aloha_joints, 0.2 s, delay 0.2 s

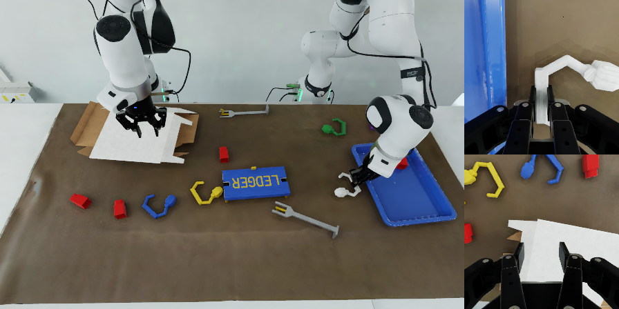R joints 1 -9 12 -117 1 109 9, 496 -276 223, 0 -1 -100, 10 -100 1, 49. L joints -5 11 4 -123 -11 136 0, 568 428 25, 3 -12 -99, 18 -98 12, 14. Camera 1041 -46 876, -58 3 -82, 2 100 2
[-0.085, 0.190, 0.065, -2.150, -0.184, 2.367, 0.002, 0.16, 0.018, -0.150, 0.215, -2.046, 0.021, 1.898, 0.157, 0.55]

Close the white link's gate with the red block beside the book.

[-0.087, 0.092, 0.062, -2.131, -0.181, 2.256, 0.013, 0.00, 0.070, -0.120, 0.292, -2.117, 0.028, 2.004, 0.287, 0.55]
